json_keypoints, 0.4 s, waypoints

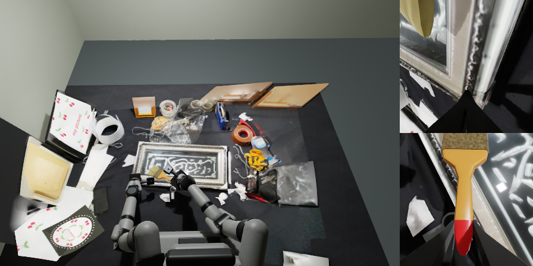R 495 142 88, 27 45 -85, 84 -54 -2, 20. L 526 376 41, 51 14 -85, -85 -5 -52, 0. Camera -85 10 1462, 56 -2 -83, -3 -100 1
{"right": {"points": [462.5, 87.5, 190.2, 478.7, 152.5, 88.7, 512.0, 131.3, 88.0]}, "left": {"points": [464.4, 359.1, 142.9, 517.5, 375.5, 36.1, 534.5, 376.5, 46.6]}}

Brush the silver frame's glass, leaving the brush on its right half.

{"right": {"points": [472.5, 100.6, 188.8, 499.0, 159.4, 87.1, 515.4, 148.1, 86.8]}, "left": {"points": [459.7, 358.9, 137.4, 513.0, 375.3, 30.7, 530.0, 376.1, 41.2]}}
